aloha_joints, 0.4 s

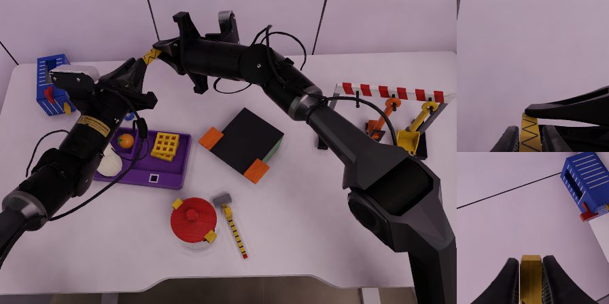R joints 35 128 -118 52 27 45, 479 135 290, 49 80 -35, -41 -15 -90, 11. L joints -15 81 -45 11 -28 -26, 423 174 315, 93 -35 -9, -31 -91 29, 11. Camera -6 7 850, 44 2 -90, -1 -100 -3
[-0.257, 1.414, -0.785, 0.190, -0.487, -0.457, 0.11, 0.610, 2.241, -2.055, 0.914, 0.470, 0.786, 0.11]

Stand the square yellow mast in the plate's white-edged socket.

[-0.259, 1.417, -0.787, 0.183, -0.487, -0.453, 0.00, 0.610, 2.224, -2.037, 0.910, 0.460, 0.796, 0.34]
